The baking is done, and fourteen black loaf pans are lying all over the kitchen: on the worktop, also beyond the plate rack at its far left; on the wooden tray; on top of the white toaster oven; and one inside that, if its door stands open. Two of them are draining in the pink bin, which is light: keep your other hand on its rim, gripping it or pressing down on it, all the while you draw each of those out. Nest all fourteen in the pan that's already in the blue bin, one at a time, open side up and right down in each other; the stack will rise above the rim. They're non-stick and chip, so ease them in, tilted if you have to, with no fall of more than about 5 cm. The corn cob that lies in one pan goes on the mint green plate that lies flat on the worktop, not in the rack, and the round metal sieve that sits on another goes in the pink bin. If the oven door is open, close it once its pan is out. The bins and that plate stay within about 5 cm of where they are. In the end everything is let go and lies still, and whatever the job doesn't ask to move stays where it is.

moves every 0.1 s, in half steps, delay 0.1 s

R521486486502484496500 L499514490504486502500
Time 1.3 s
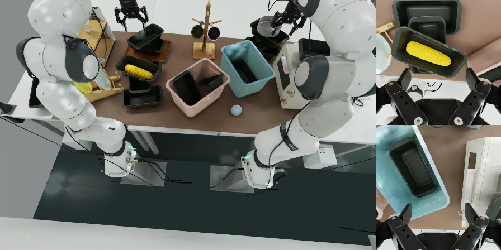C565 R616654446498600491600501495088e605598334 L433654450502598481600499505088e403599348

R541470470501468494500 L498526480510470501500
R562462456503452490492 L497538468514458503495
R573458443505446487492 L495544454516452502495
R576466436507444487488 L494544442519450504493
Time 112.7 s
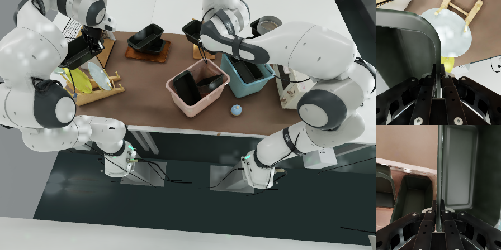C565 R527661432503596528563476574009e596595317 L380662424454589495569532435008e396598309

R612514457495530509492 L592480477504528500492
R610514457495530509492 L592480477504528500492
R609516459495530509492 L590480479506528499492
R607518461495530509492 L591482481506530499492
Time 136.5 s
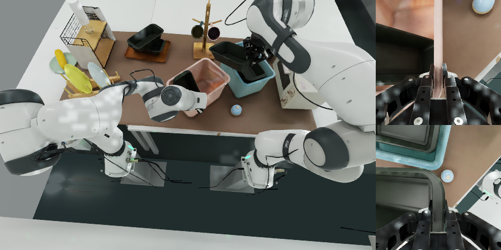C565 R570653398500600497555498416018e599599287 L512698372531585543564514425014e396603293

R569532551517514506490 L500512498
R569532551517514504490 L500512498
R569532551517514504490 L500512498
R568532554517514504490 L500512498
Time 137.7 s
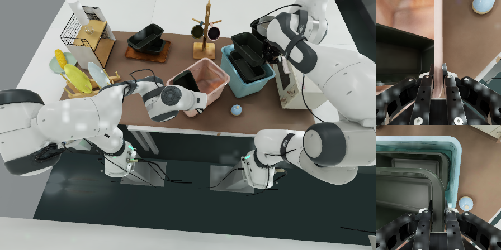C565 R595667416493598516538518409018e599599286 L512698372531585543564514425014e396603293

R514502523 L500512498
R512502523504502500490 L500512498
R510502523 L500512498
R510502523504500500490 L500512498
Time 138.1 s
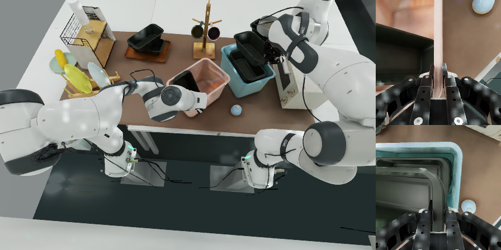C565 R597668417493598518537520409018e599599286 L512698372531585543564514425014e396603293

R511502525504500502490 L500512498
R508502523 L500512498
R504498520 L500512498
R500496518 L500512498
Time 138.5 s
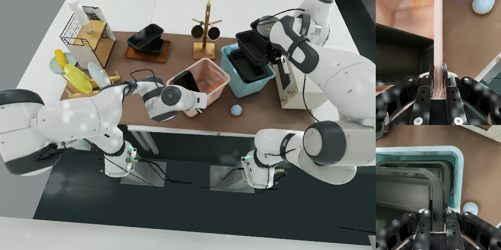C565 R599669418492598520536522409018e599599286 L512698372531585543564514425014e396603293

R496496517 L500512498
R496496517 L500512498
R496496517 L500512498
R496496517 L500512498
R495496515 L500512498
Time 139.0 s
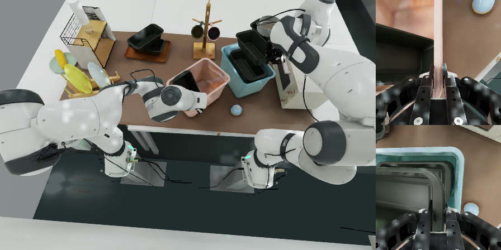C565 R599669419492597521536523409018e599599286 L512698372531585543564514425014e396603293

R495496513 L500512498
R497494510 L500512498
R497496506 L500512498
L500512498
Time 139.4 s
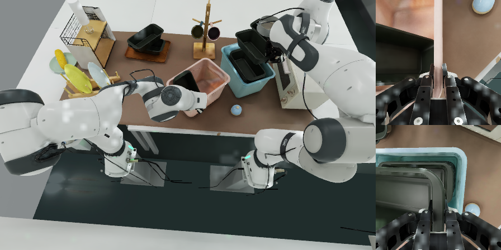C565 R599669420492597521536522410018e599598287 L512698372531585543564514425014e396603293

L500512498
R501498494 L500512498
R501498494 L500512498
R501500494 L500512498
R501500494 L500512498
R501500494 L500512498
R501500494 L500512498
R501498494 L500512498
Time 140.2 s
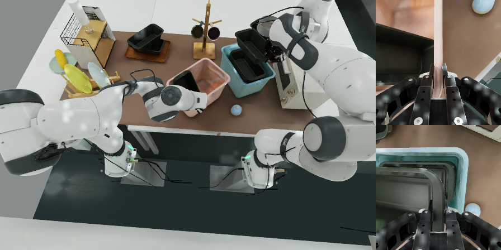C565 R599669421492598521536522410018e599598288 L512698372531585543564514425014e396603293

R502498496 L500512498
R500498496 L500512498
L500512498
L500512498
L500512498
L500512498
L500512498
L500512498
L500512498
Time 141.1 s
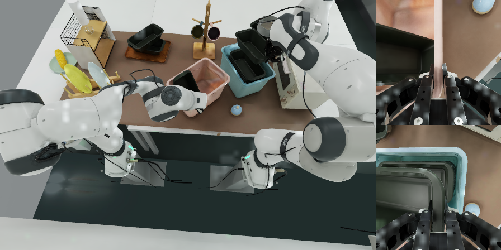C565 R599669420492598520536522409018e599598288 L512698372531585543564514425014e396603293

L500512498
L500512498
R502528502500502498490 L500512498
R502554502500502496490 L500512498
R502578504499502494490 L500512498
R503592510501502494490 L500512498
R505596512 L500512498
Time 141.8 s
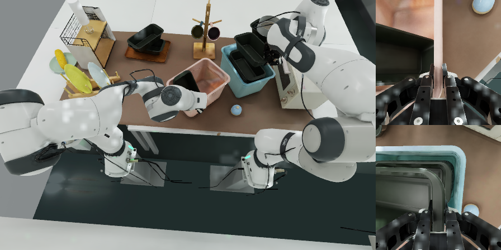C565 R599674419493598519537521409018e599598288 L512698372531585543564514425014e396603293

R505594514 L500512498
R506586516 L500512498
R504578516 L500512498
R502564516 L500512498
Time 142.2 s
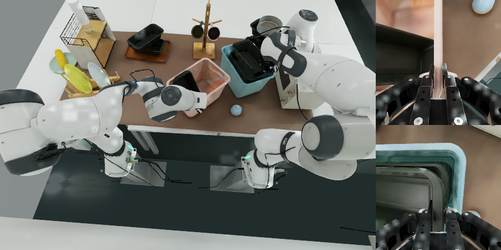C565 R599686419494598519536520409018e598598290 L512698372531585543564514425014e396603293

R499552514 L500512498
R497540514 L500512498
R497534514 L500512498
R497530514 L500512498
